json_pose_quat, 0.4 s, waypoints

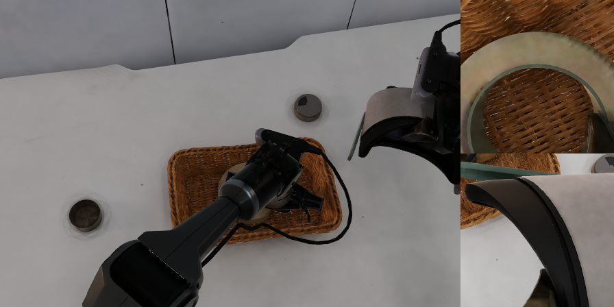R 378 -315 223, 30 37 -88, 86 -51 8, 70. L 350 -90 54, 18 -11 -98, -49 -87 1, 18. Camera 8 62 926, 46 -10 -89, -21 -98 0
{"right": {"position": [0.378, -0.315, 0.223], "rotation": [0.086, -0.840, -0.486, -0.227], "gripper": 0.070}, "left": {"position": [0.350, -0.090, 0.054], "rotation": [0.031, 0.963, -0.249, 0.101], "gripper": 0.018}}

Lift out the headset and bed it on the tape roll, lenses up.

{"right": {"gripper": 0.029}, "left": {"position": [0.349, -0.091, 0.049], "rotation": [0.031, 0.963, -0.250, 0.100], "gripper": 0.000}}
